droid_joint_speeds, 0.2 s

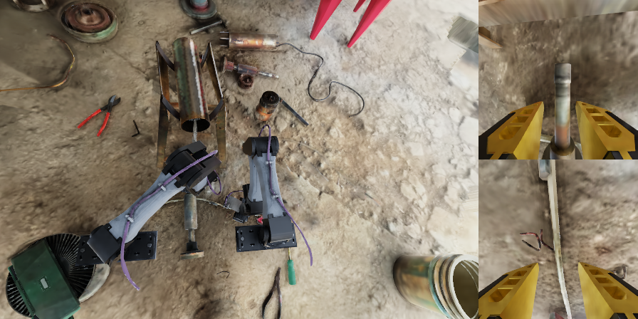R joints 4 179 30 63 -9 -62, 122 -193 23, 6 17 -98, 92 -40 -1, 52. L joints -48 164 65 13 -24 -47, 261 47 32, 35 23 -91, 6 -97 -22, 41. Camera 18 -3 1025, 34 -19 -92, -6 -98 18

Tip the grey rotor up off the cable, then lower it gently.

[0.08, -0.01, 0.00, 0.01, 0.00, 0.02, 0.44, 0.00, 0.00, -0.01, 0.03, 0.02, 0.01, 1.00]
